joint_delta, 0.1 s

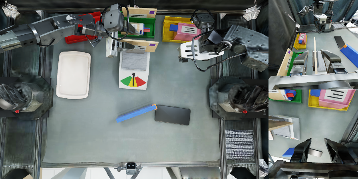R joints -33 -15 33 1 63 52, 153 -221 139, 6 13 -99, 9 -99 -13, 45. L joints 36 7 22 -86 33 105, 205 -20 186, -5 -90 -44, -100 6 -2, 46. Camera -10 -1 705, 7 -2 -100, 0 -100 2

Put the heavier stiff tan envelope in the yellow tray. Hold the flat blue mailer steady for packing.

R500503501500501499501 L500500500500500500501
